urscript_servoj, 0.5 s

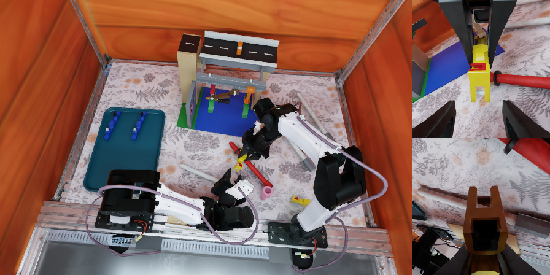R joints 27 98 73 -66 -33 42, 234 -94 113, -26 48 -84, -34 -86 -39, 18. L joints -90 104 50 9 -69 -18, 163 -68 116, 93 -24 -26, -34 -84 -42, 43. Camera -135 19 940, 47 2 -88, 8 -100 2
servoj([0.4712, 1.7135, 1.2763, -1.1545, -0.5722, 0.7296]) # right
rq_move(204) # right
servoj([-1.5676, 1.8218, 0.8748, 0.1508, -1.2117, -0.3125]) # left
rq_move(134) # left

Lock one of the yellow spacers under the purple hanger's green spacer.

rq_move(255) # right
servoj([-1.5278, 1.8335, 0.8394, 0.2627, -1.1464, -0.2440]) # left
rq_move(131) # left
